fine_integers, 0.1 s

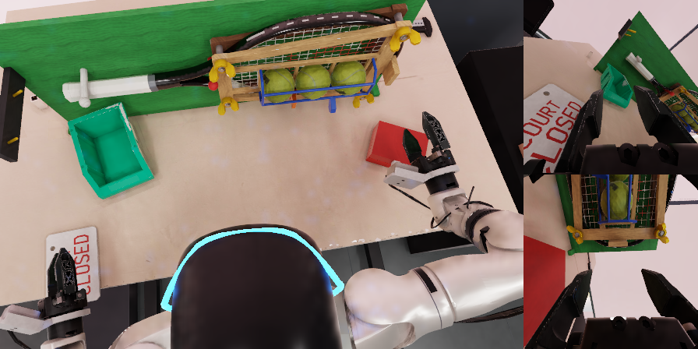R 300 -326 140, 99 14 2, -2 -2 100, 69. L 135 339 120, 99 16 2, 11 -73 68, 39. Camera 59 -4 692, 31 -4 -95, -11 -99 0
30015,-32641,14046,11393,12877,13343,6944,13527,33883,12050,17521,8573,19079,3893

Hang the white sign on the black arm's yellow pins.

30017,-32644,14045,11393,12869,13368,7052,10582,35053,11032,16582,10455,17528,3368
